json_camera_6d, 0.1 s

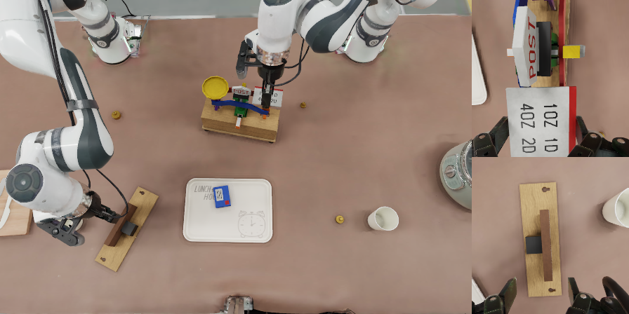R -383 161 872, 3 33 94, -90 -41 17, 60. L 102 -193 948, 1 47 88, 16 -87 46, 73. Camera 1050, -2 -33 -94
{"right": {"position": [-0.383, 0.161, 0.872], "rotation": [-0.441, 0.852, -0.282, -0.897, -0.409, 0.165], "gripper": 0.060}, "left": {"position": [0.102, -0.193, 0.948], "rotation": [-0.987, -0.135, 0.085, 0.159, -0.873, 0.460], "gripper": 0.073}}

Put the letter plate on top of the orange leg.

{"right": {"position": [-0.383, 0.161, 0.872], "rotation": [-0.440, 0.852, -0.284, -0.898, -0.409, 0.164], "gripper": 0.060}, "left": {"position": [0.101, -0.192, 0.948], "rotation": [-0.987, -0.134, 0.088, 0.160, -0.885, 0.437], "gripper": 0.034}}
